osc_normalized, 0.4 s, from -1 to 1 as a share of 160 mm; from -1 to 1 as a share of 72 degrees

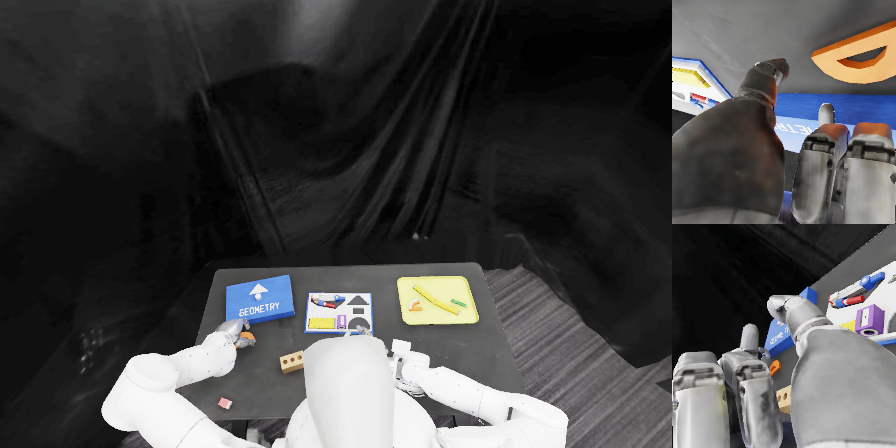R 387 -30 215, 90 38 21, 42 -89 -16, 23, tips -44 -80 197, -42 -109 196, -22 -77 99, -3 -78 93, 16 -85 82. L 466 354 52, 13 -24 -96, 88 48 -1, 48, tips -54 64 200, -53 121 198, -28 75 100, -8 77 94, 9 86 86. Camera -46 25 1231, 66 -2 -75, -7 -100 -3

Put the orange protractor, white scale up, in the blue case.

[0.000, 0.000, 0.000, 0.000, 0.000, 0.000, 0.47, 0.000, 0.000, 0.000, 0.000, 0.000, 0.000, 0.000, 0.000, 0.000, 0.000, 0.000, 0.000, 0.000, 0.000, 0.000, -0.033, 0.338, -0.013, 0.025, 0.008, 0.072, -0.06, 0.000, 0.000, 0.000, 0.000, 0.000, 0.000, 0.000, 0.000, 0.000, 0.000, 0.000, 0.000, 0.000, 0.000, 0.000]
